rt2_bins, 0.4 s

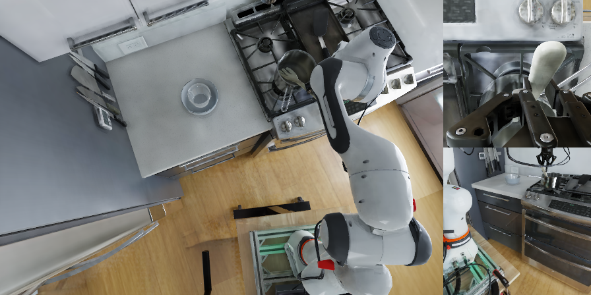R 659 -33 207, 11 6 -99, -27 96 3, 23. Camera 314 361 1017, 18 -1 -98, -11 -99 -1

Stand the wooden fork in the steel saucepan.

0 128 128 128 128 129 129 255
